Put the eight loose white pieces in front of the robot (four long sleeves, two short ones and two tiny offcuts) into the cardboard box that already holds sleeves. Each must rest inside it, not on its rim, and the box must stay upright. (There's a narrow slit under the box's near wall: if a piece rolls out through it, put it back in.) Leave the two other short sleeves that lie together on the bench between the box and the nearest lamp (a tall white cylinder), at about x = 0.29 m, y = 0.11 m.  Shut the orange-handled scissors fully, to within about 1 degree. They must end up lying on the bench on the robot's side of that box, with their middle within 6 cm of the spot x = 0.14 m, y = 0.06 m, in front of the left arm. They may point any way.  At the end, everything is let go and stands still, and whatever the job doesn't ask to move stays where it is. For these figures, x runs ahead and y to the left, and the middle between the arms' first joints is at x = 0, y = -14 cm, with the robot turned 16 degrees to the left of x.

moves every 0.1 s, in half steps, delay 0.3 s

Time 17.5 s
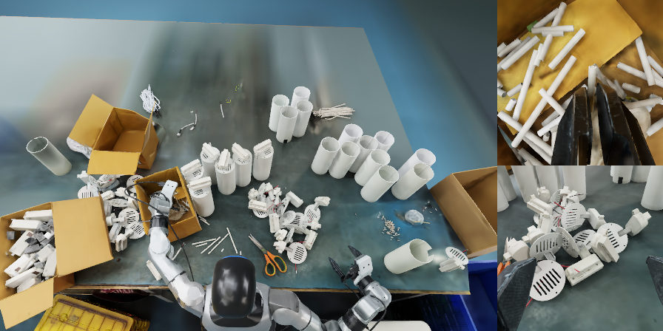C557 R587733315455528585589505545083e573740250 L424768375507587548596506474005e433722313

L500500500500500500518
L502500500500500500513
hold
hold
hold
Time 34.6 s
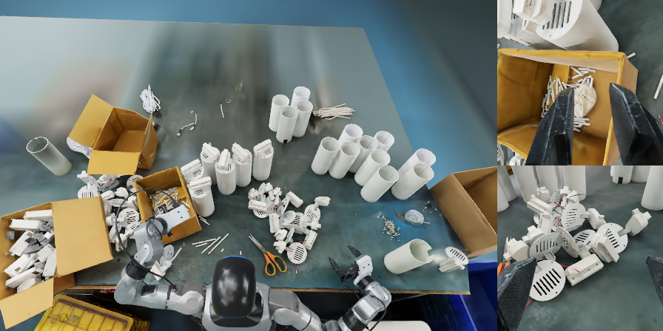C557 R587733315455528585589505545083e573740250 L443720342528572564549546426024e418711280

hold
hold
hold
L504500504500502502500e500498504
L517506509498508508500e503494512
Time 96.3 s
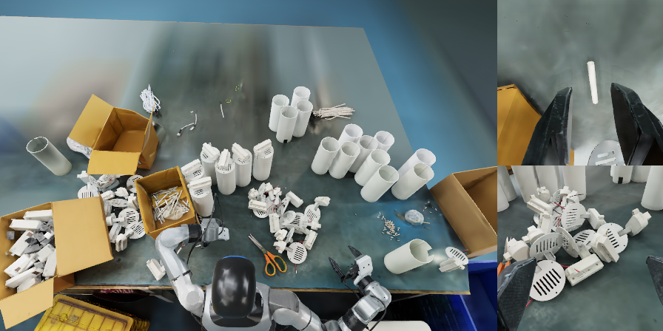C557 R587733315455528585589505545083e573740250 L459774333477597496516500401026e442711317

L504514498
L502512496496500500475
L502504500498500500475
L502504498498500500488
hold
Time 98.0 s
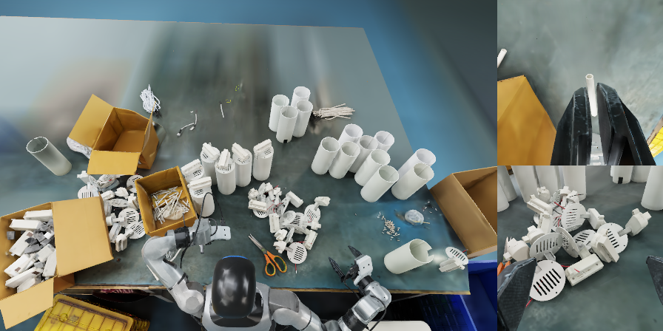C557 R587733315455528585589505545083e573740250 L466756328502600503516503401005e436700306

L505450522512470469497
L497450528512466469497
L486450537513464471497
L478448539511466471497
L466448540511466471497
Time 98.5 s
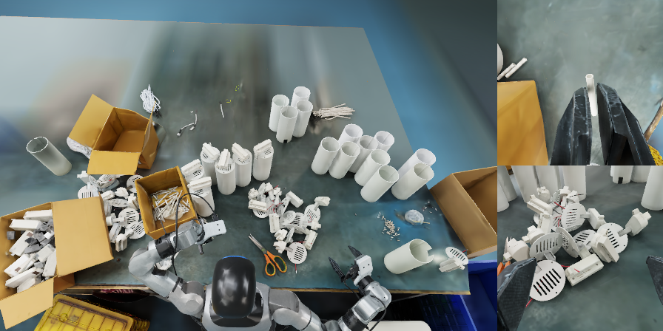C557 R587733315455528585589505545083e573740250 L468745328526595515536505407005e428699296

L456446540512466469497
L444444541514464471497
L438442539513466471497
L434440534512468469497
L430438532514468469497
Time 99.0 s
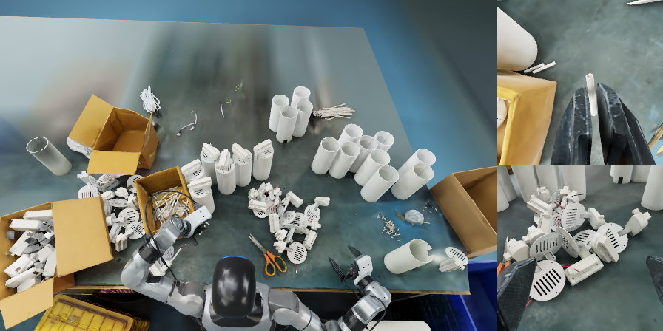C557 R587733315455528585589505545083e573740250 L462735335541586532560501420005e423703289

L423438524516470469497
L419438520516472469497
L445458513511482481497
L474478509506492494497
L494494504
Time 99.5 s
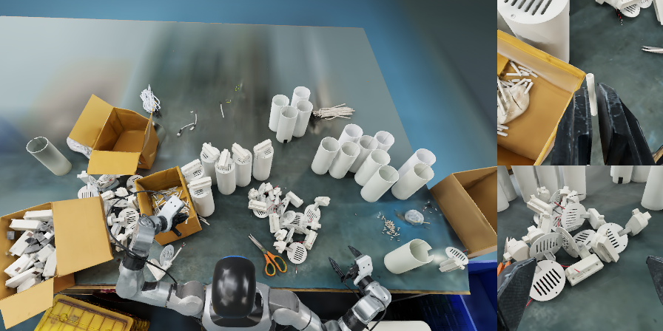C557 R587733315455528585589505545083e573740250 L447723340551570550577490437005e420707283

hold
hold
hold
hold
hold
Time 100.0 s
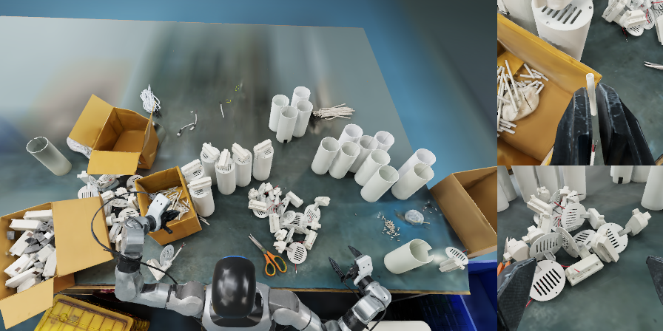C557 R587733315455528585589505545083e573740250 L442720341552565556580487441005e419708282

hold
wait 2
L496504506500498502497e500500502
L487512525498494506497e505494512
L471526554497488514497e509488528
L454544579495484522497e516486545
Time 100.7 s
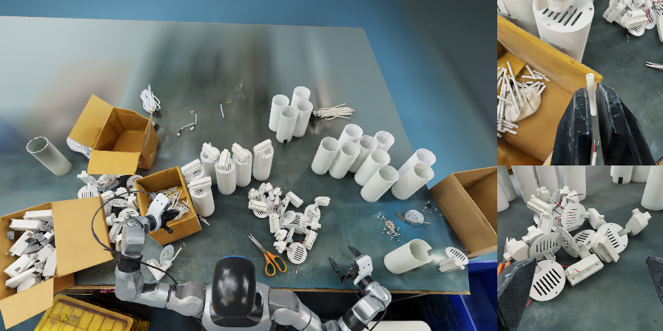C557 R587733315455528585589505545083e573740250 L442719341552565556580488441005e420708283

L439564595494482530497e521490559
L429582602494482538497e526500569
L421598598492486544497e530512575
L418612586493490548497e530526575
L422616570493496548497e532538568
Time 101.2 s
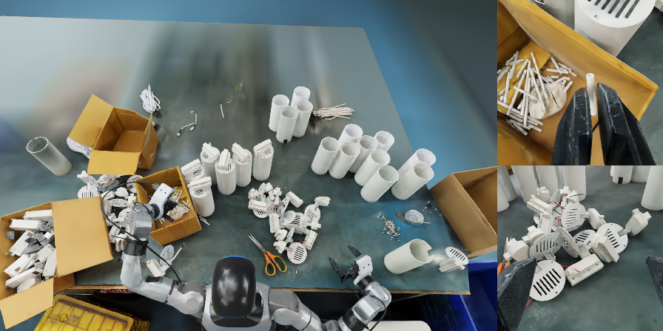C557 R587733315455528585589505545083e573740250 L436730355536576555585497447005e423706292

L429614552492500546497e529546559
L442600537492504540497e527548547
L453576525494506532497e520540533
L459542512499502522497e511526517
L472508507503498512497e502508504
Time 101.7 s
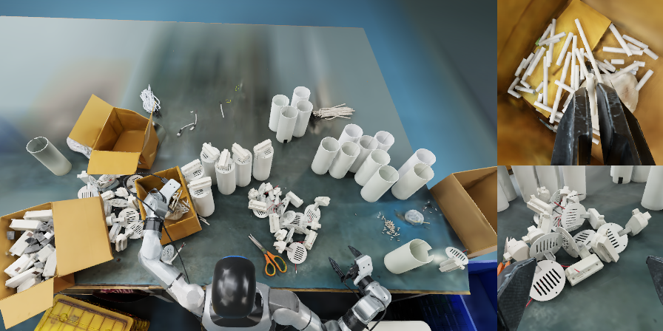C557 R587733315455528585589505545083e573740250 L424757372507589545582521446005e430713308

L482494503502498506497
L484490501
L488492499
L490492499
L490492499
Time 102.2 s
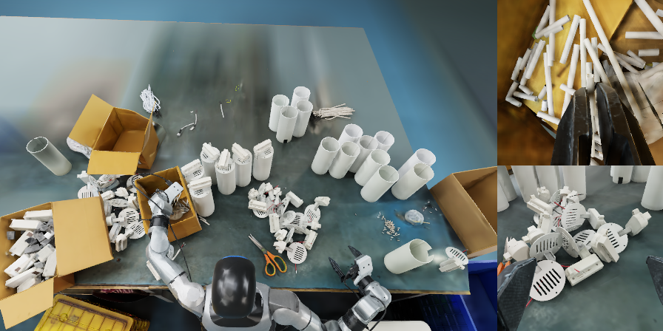C557 R587733315455528585589505545083e573740250 L420766374498590543577529442005e433719312

L492492500
L494494500
L494494500
L496496500
hold
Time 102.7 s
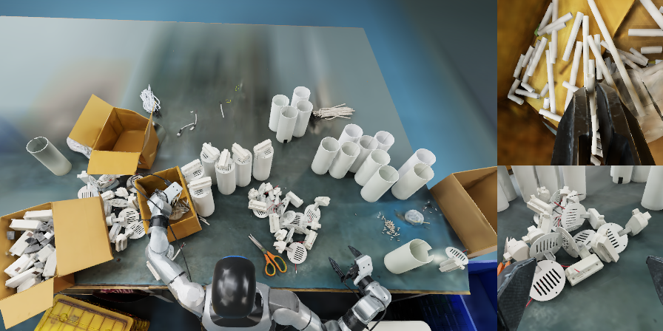C557 R587733315455528585589505545083e573740250 L420766374498590543577529443005e433719312

hold
hold
L500500500502498500519
L500500500500500500519
L504500502500500498513
L506500502
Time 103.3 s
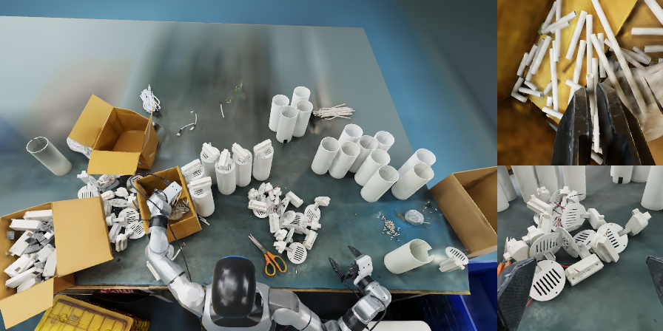C557 R587733315455528585589505545083e573740250 L419765374497590544577530443007e432719312

hold
hold
hold
L513460485501500488500
L526418469503500476500
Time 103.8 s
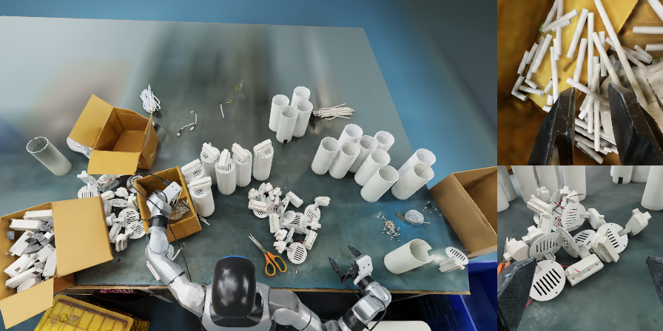C557 R587733315455528585589505545083e573740250 L419765374497590543577530444022e432718311

L543400450502504468500
L555410439500508466500
L565420432498512468506
L568422428500514470506
L572428424503518474506
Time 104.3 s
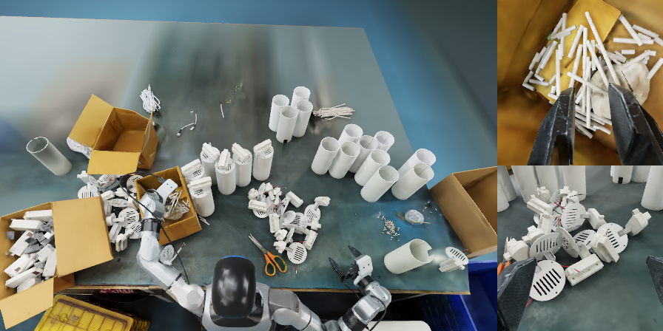C557 R587733315455528585589505545083e573740250 L422750369509588547581522445022e428711305

L576430422505520478500
L578436418507524484505
L578436416509526487500
L574438414514528491505
L570436414518528495500
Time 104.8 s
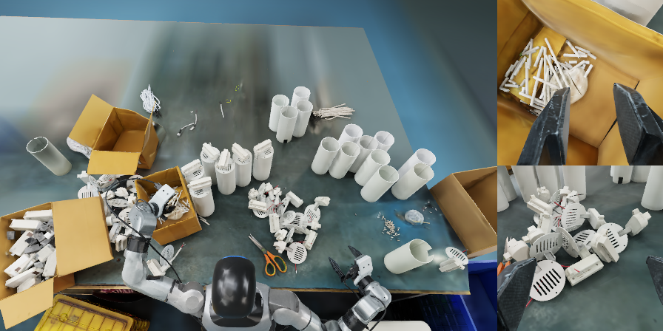C557 R587733315455528585589505545083e573740250 L433731353531580551579509439030e422707290

L564436415522530499500
L562438417524532503500
L554444419524530505500
L546446421526528507500
L526470453516516505500
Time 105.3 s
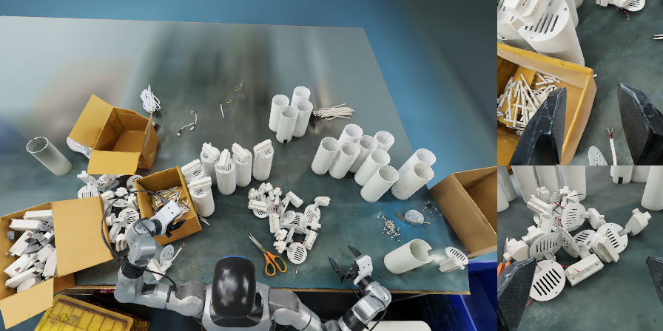C557 R587733315455528585589505545083e573740250 L448715335548568555565515425035e419709281

L511492481504506504500
L500508502
L498508504494498502500
L498508504494498502500
L498508506494498502500
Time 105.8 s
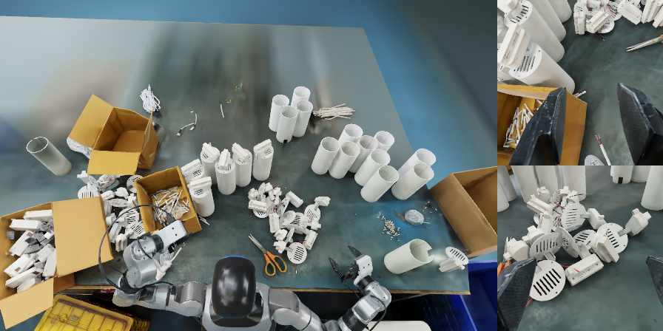C557 R587733315455528585589505545083e573740250 L455705323556560558552529420035e418709278

L498508506
L500504504
L498502502
hold
hold
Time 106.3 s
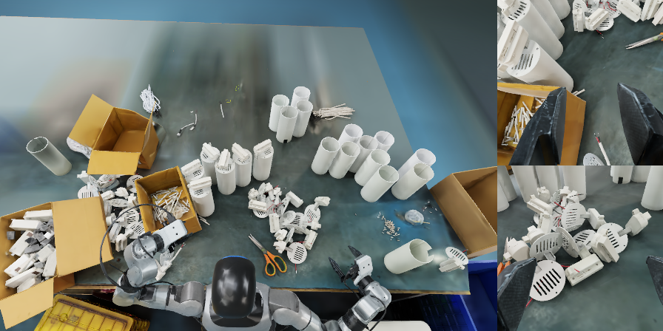C557 R587733315455528585589505545083e573740250 L455706323555562557552528419035e419709278

hold
hold
L504502502500502502500e500498502
L516508503497508510500e505488510
L536516506493518522500e511474523
L558526505488530531500e520462539
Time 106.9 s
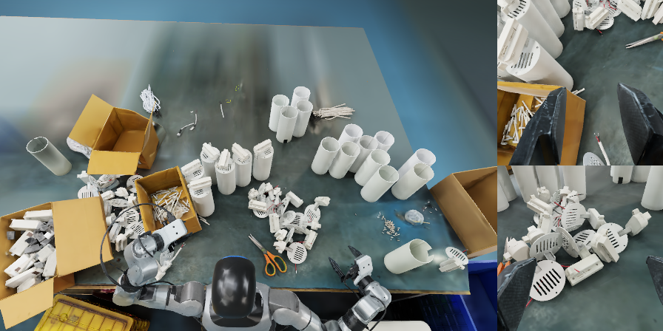C557 R587733315455528585589505545083e573740250 L455706323554562556552527419035e419708279

L574540504484542537500e527460555
L588552497480554537500e536464568
L599564487476564533500e544474580
L605572470469572528500e551488587
L604574454465576520500e557504591
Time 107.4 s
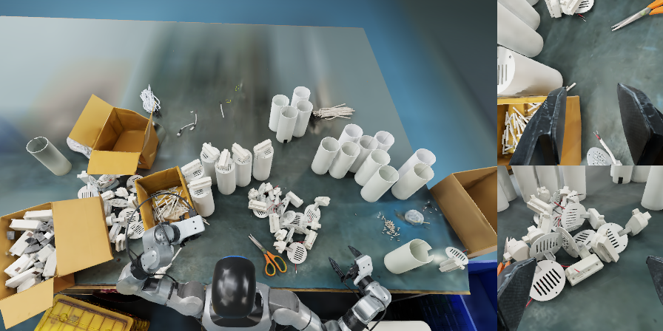C557 R587733315455528585589505545083e573740250 L465713326548579538530526408035e423703287

L599570437464578510500e559522589
L590562423462576500500e560536581
L580548416462570492500e558546569
L566532414463564488500e553548555
L550516423469552484500e544546542
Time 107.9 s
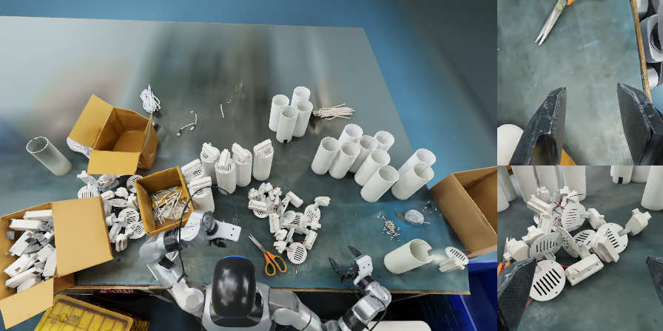C557 R587733315455528585589505545083e573740250 L488732320538592487472498404035e436703307

L535502440477538483500e531536526
L522494461485524487500e519522513
L511490479496512492500e508506506
L504488492500506494500
L502488494
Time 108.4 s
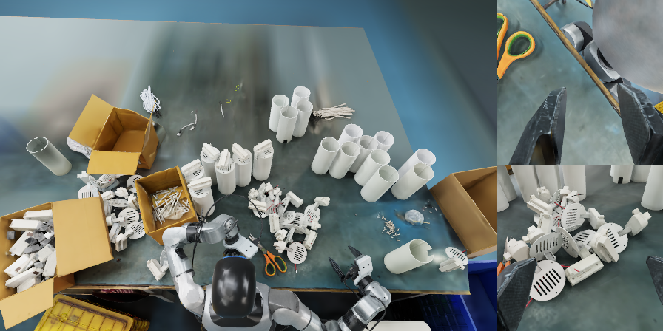C557 R587733315455528585589505545083e573740250 L501741305530580449436477427035e447714319

L500490496
L500490496
L500490496
L500492496
L500494496
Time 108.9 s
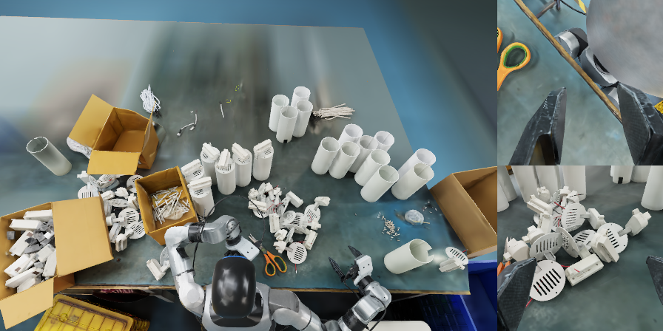C557 R587733315455528585589505545083e573740250 L502741304530579446433477430035e448715320

L500496498
hold
hold
hold
L504500502e504498502
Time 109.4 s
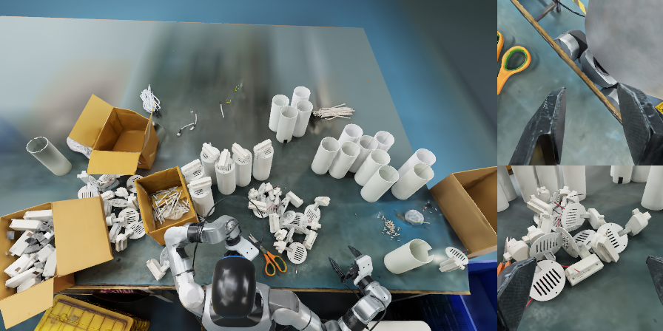C557 R587733315455528585589505545083e573740250 L502740303530578446432478430035e448714320

L516504503502502502500e518496505
L534512506504504504500e539494510
L551522511508504508500e559492513
L565534519515504511500e575490510
L573546518521504515500e588488505
L577560520527506519500e598488497
L575570522533506520500e603490487
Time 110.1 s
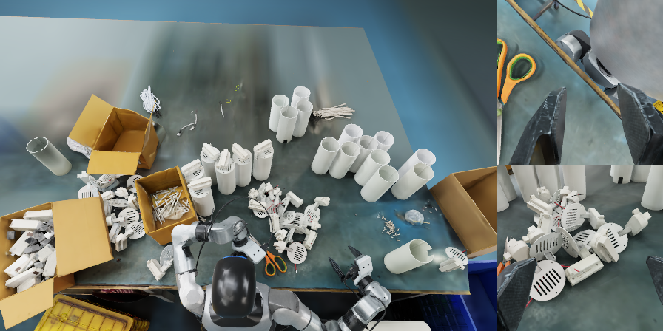C557 R587733315455528585589505545083e573740250 L508742303526581447429478433035e456713321

L571578526541506522500e605492476
L566582531547508522500e600498465
L556580535551510519500e594502457
L546572540553510517500e582506454
L538562542553510513500e568508454
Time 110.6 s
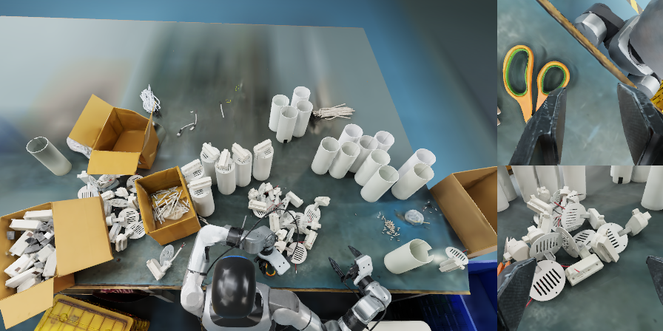C557 R587733315455528585589505545083e573740250 L525754304508593465425482436035e478711319

L530550542547510512500e554510459
L522534539538508506500e538510468
L514520533526504503500e521508481
L505510524516500501500e510504491
L503504518508498500500
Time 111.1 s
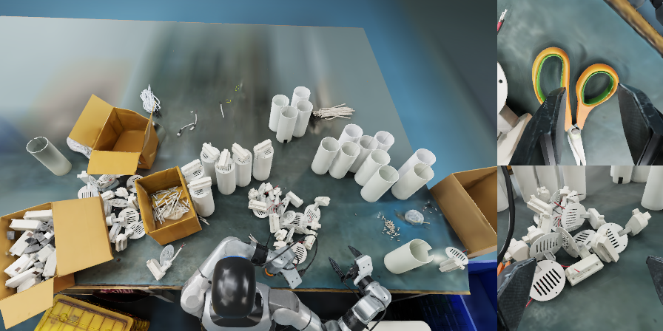C557 R587733315455528585589505545083e573740250 L535768307494600498419494441035e495712309

L501502514506498500500
L501502514
L501502514
L501500512
L498500508
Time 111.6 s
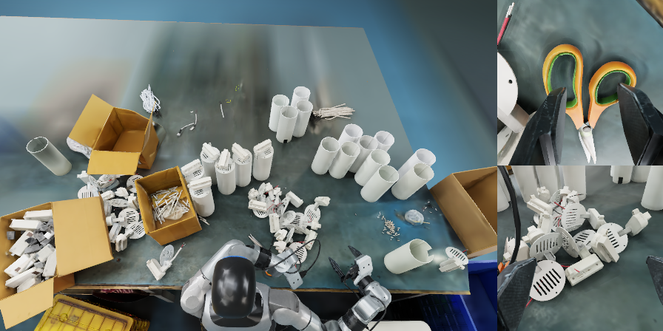C557 R587733315455528585589505545083e573740250 L536769308493600506418498442035e498712307

L498502504
hold
hold
hold
hold
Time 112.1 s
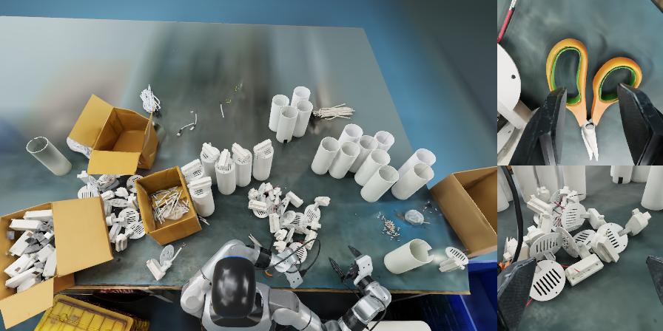C557 R587733315455528585589505545083e573740250 L536770310493599508418499442035e498712307

L496506504
L492510508
L491514511
L491514513
L494518508
L496522504
L498522502
